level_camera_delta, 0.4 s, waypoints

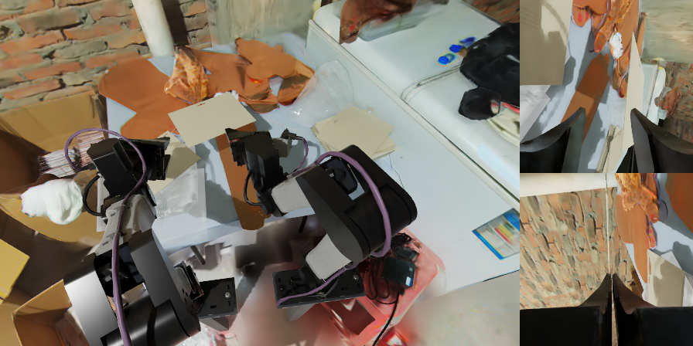R -77 560 484, -28 16 95, 5 99 -15, 1. L -244 565 434, -8 40 91, 18 -90 41, 47. Camera 717, 0 84 54, 100 0 0

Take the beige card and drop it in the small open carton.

R473489509501518499499 L485479530534475481495
